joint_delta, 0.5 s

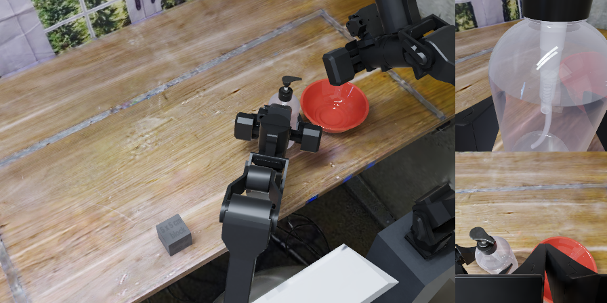R joints 1 65 71 -47 0 2, 328 -245 280, 76 1 -65, -1 -100 -3, 0. L joints -46 121 61 46 0 0, 389 -155 91, 67 -70 -25, -72 -69 0, 60. Camera -187 364 1021, 49 -31 -81, -55 -84 -1

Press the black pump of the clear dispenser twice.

R608600575434497735500 L500500500500500500460
